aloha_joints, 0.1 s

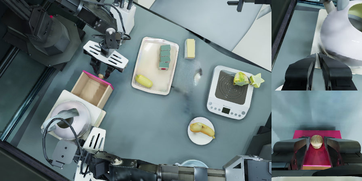R joints 15 -4 46 -30 59 -56, 32 -223 59, 44 -2 -90, -1 100 -3, 25. L joints 27 43 -32 -19 37 26, 275 -159 121, 12 -70 -71, -98 -18 2, 3. Camera 135 -18 766, -16 -9 -98, -48 87 -1
[0.477, 0.749, -0.556, -0.335, 0.638, 0.456, 0.04, 0.264, -0.067, 0.810, -0.522, 1.036, -0.979, 0.40]

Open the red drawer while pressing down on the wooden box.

[0.476, 0.762, -0.529, -0.328, 0.643, 0.462, 0.04, 0.265, -0.066, 0.809, -0.522, 1.038, -0.978, 0.22]
